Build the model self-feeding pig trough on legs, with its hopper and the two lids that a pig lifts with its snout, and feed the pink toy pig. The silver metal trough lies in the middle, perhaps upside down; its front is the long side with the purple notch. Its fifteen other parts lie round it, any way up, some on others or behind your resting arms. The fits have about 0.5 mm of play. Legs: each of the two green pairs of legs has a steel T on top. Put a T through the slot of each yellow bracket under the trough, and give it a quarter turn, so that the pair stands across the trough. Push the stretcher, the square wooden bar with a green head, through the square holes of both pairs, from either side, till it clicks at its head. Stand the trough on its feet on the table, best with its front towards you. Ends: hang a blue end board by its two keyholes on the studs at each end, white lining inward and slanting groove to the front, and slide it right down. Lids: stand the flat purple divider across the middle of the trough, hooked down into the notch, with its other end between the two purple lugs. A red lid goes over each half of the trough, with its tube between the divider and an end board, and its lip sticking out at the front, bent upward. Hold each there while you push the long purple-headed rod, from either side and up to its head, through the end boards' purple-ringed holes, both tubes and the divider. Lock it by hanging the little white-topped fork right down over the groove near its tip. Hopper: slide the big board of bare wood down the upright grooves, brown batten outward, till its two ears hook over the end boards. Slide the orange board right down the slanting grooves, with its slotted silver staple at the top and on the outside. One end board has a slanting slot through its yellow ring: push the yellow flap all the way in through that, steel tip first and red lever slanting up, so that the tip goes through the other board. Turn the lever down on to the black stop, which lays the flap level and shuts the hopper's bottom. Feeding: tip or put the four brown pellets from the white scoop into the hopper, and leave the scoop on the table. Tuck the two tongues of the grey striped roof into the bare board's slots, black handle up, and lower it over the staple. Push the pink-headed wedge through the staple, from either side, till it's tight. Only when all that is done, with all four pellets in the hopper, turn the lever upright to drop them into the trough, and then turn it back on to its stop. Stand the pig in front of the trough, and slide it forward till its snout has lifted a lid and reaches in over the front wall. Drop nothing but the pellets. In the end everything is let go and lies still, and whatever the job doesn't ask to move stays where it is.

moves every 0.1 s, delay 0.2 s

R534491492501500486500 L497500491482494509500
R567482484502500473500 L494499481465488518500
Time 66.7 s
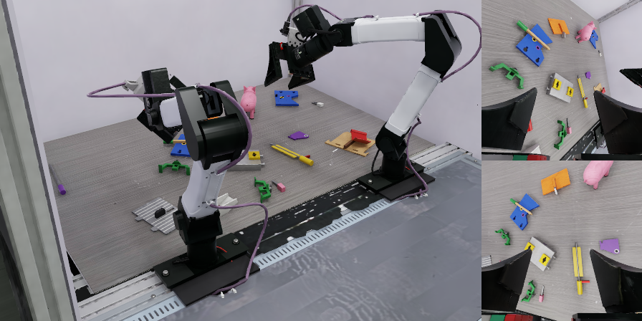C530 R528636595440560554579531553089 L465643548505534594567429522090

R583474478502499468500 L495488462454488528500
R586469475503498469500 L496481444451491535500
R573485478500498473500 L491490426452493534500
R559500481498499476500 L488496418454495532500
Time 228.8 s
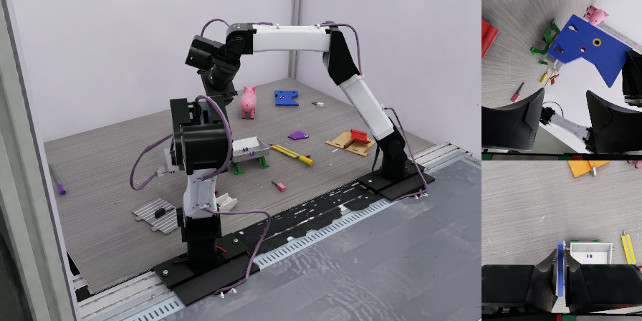C530 R483644568472571565592500539008 L491662538519544588476415547066

R500503499
R500503499
R500502499
hold
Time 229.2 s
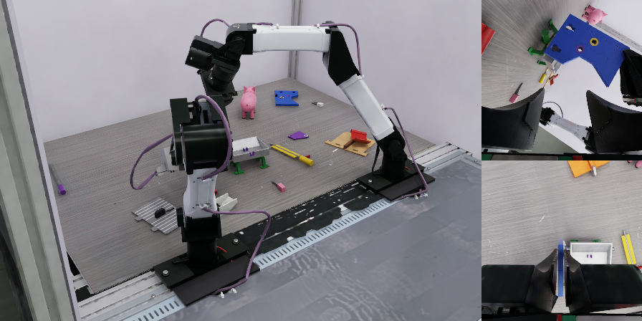C530 R483644568472571565592500539008 L491662539519543588477415546066

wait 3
R502501498501500501493
R503502496502499502493
R506502498501499501493
R507494502
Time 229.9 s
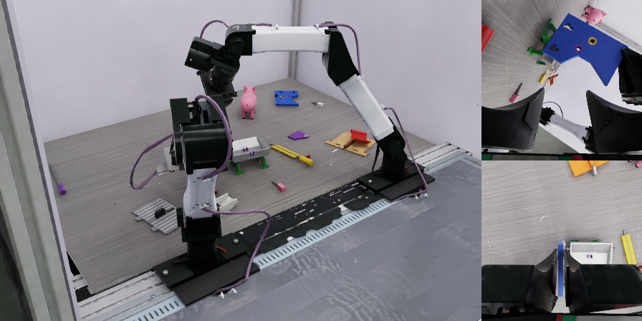C530 R483647568474571565592498539008 L491662539519543588477415546066

R507485502501500503493
R506487501
R503488501
R503488501
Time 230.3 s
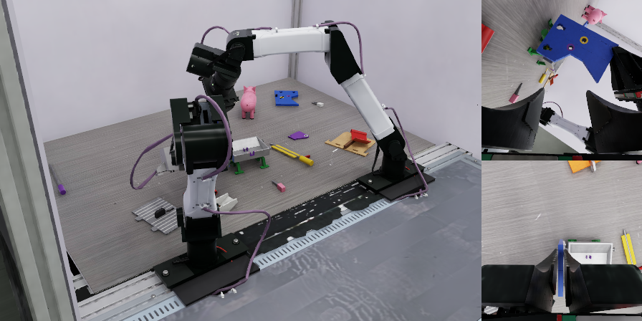C530 R484648568474571565592498540008 L491662539519543588477415546066

R503488501
R503488501
R503488501
R503488501
R502490501
R501495501
hold
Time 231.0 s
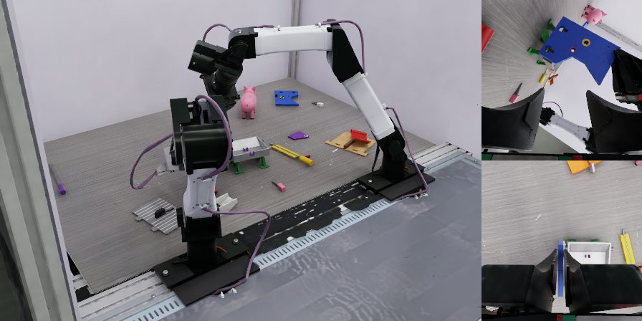C530 R485645568472570565592500540008 L491662539519543588477414546066

R500504501
R499503501
R499502501
R499502501
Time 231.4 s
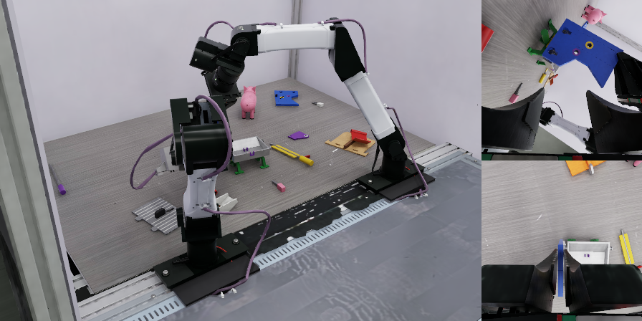C530 R485645568472570565592500540008 L491662539519543588477414546066

R499502501
R499502501
R499502501
R499502501
R499502500
R499502500
R499502500
R499502500
R499502500
R499502500
R499502500
R499502500
R499502500
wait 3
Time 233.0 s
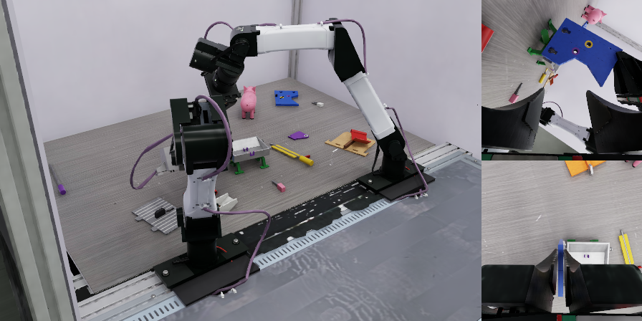C530 R485645568472570566592499539008 L491662539519543588477414546066

hold
R500498498
R501497497500500502493
R502497497
R504497497
R505497497
R505495497
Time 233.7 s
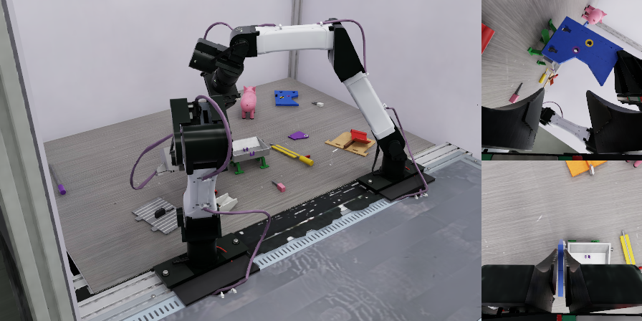C530 R485646568472570566592500539008 L491662539519543588477414546066

R504492497
R504492498
R504492497
R504492498
R504492498
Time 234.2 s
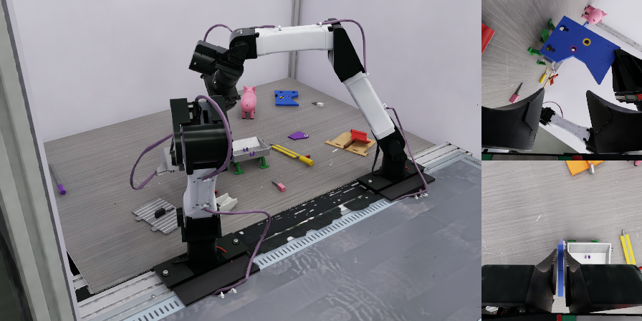C530 R485647568472570566592499539008 L491662539519543588477414546066

R503492498
R504495502
R504499505
R505503507501500498493
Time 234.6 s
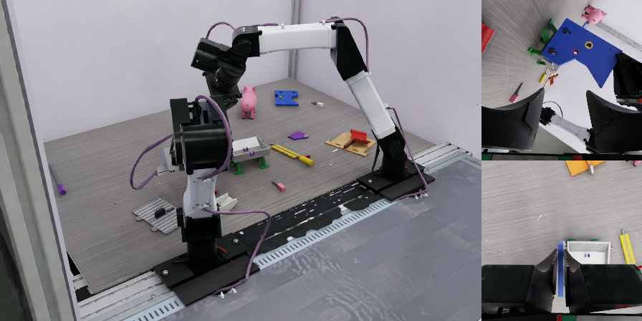C530 R486644568471569566592502539008 L491662539519543588477414546066

R505503510
R504502510
R506502507
R508501504
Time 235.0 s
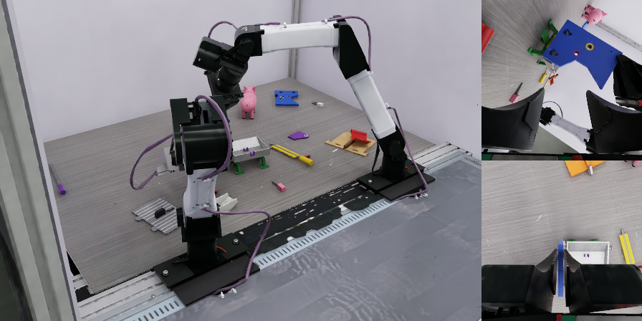C530 R486644568470569566592502539008 L491662539519543588477415546066

R508501504
R506501504
R504501505
R504502505
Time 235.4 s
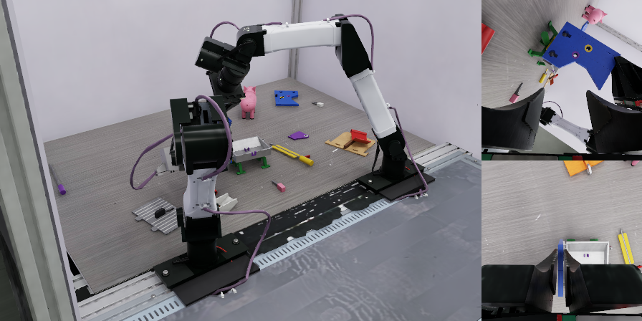C530 R488644568470569566592502539008 L491662539519543588477415546066

R504502505
R504502505
R503501504
R503501504
R503501503
R503501503
R502501503
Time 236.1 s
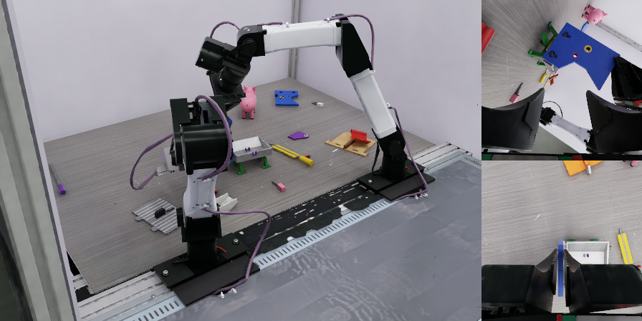C530 R488644568470569566592501540008 L491662539519543588477415546066

R502501502
R502501502
hold
hold
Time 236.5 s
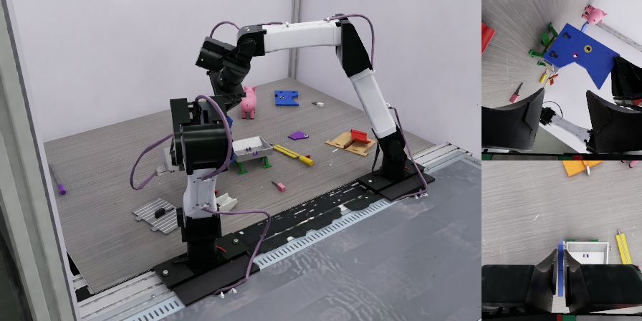C530 R488644568471569566592500540008 L491662539519543588477415546066

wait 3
R498501497
R495501495
R495501496
R496501497
R497503500
